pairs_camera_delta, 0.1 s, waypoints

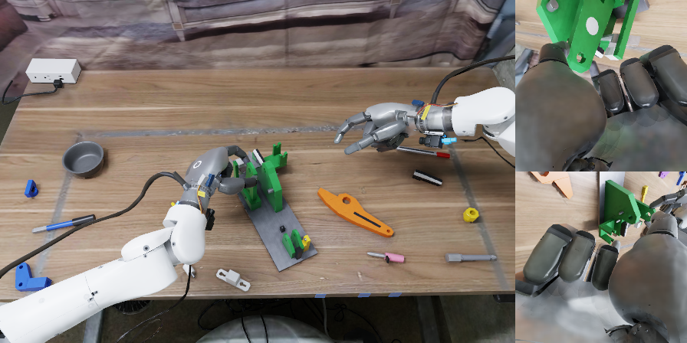R 189 -53 862, -74 65 15, 14 36 -92, 56, tips -49 -129 237, -47 -198 238, -14 -141 137, 7 -140 130, 21 -146 122. L -18 0 903, 59 21 78, -42 -75 51, 34, tips -61 149 220, -61 193 220, -25 149 131, -6 151 126, 10 156 118. Camera 877, 0 -57 -82

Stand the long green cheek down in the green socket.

R: position x=+0 y=+1 z=+0 rotation rx=+0.1 ry=-0.1 rz=+0.0 grip=+2 thumb thumb_x=+0 thumb_y=+0 thumb_z=+0 index index_x=+0 index_y=+0 index_z=+0 | L: position x=-2 y=+2 z=+1 rotation rx=+0.4 ry=+1.1 rz=-0.7 grip=-34 thumb thumb_x=+0 thumb_y=+0 thumb_z=+0
